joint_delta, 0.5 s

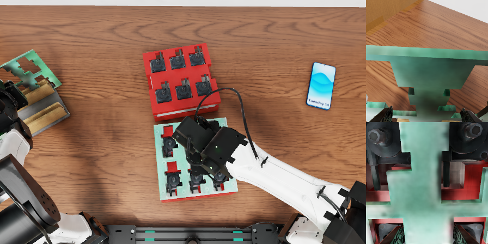R joints 51 89 61 -56 4 45, 189 -35 110, 12 2 -99, 10 -99 -1, 36. L joints 36 96 46 21 3 0, 381 517 157, 74 48 -46, 55 -84 0, 48. Camera 31 31 903, 32 0 -95, -1 -100 0

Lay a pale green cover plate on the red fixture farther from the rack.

R497509488514489494464 L499523523508497508501
